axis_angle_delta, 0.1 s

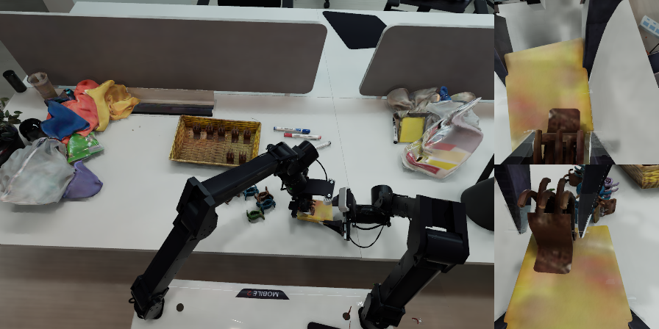R 287 -180 52, 15 93 -33, 99 -17 -2, 60. L 285 -134 91, -17 -49 -86, -96 28 3, 28. Camera -113 45 896, 56 2 -83, 5 -100 1

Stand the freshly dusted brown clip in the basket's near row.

right position: 0.0 0.0 0.0; gripper: 2.1
left position: 0.0 0.0 0.1; rotation: -0.01 -1.00 0.01 0.4; gripper: 1.5
